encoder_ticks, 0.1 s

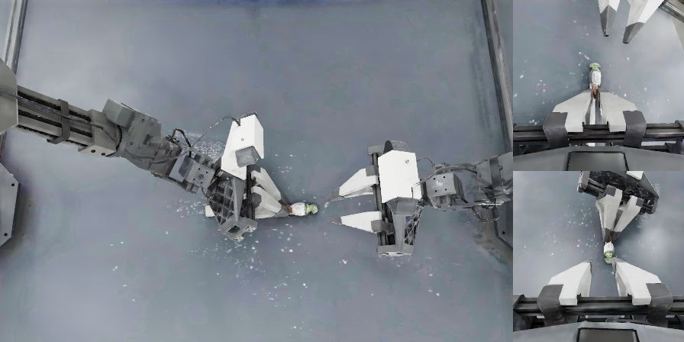R joints 0 0 67 2 -34 -2, -5 -130 66, -2 82 -57, 100 3 1, 27. L joints 10 30 31 44 -31 -52, 6 -35 16, -24 -80 -55, -91 -1 41, 6. Camera -169 -9 788, 29 1 -96, 0 -100 -1
2043,2051,2816,2067,1661,2025,27,2159,2386,2399,2549,1690,1458,6

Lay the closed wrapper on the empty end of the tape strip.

2034,2056,2831,2070,1664,2025,27,2156,2385,2401,2541,1685,1464,16
